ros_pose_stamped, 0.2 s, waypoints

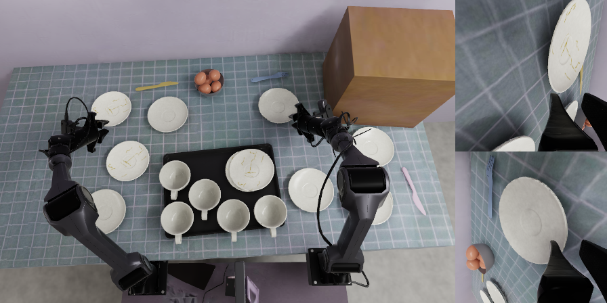R 489 -246 57, 57 30 -76, -68 -35 -65, 28. L 501 444 66, 66 -28 -70, 65 -25 72, 31. Camera -7 5 1033, 37 0 -93, -5 -100 -2
right_pose: {position: {x: 0.4885, y: -0.2456, z: 0.0573}, orientation: {x: -0.803, y: 0.487, z: -0.177, w: 0.295}}
right_gripper: {position: 0.0285}
left_pose: {position: {x: 0.5010, y: 0.4442, z: 0.0659}, orientation: {x: 0.763, y: 0.517, z: 0.211, w: 0.326}}
left_gripper: {position: 0.0311}

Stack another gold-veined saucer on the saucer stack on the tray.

right_pose: {position: {x: 0.4885, y: -0.2456, z: 0.0573}, orientation: {x: -0.803, y: 0.487, z: -0.176, w: 0.296}}
right_gripper: {position: 0.0293}
left_pose: {position: {x: 0.5045, y: 0.4649, z: 0.0513}, orientation: {x: 0.751, y: 0.539, z: 0.221, w: 0.310}}
left_gripper: {position: 0.0318}
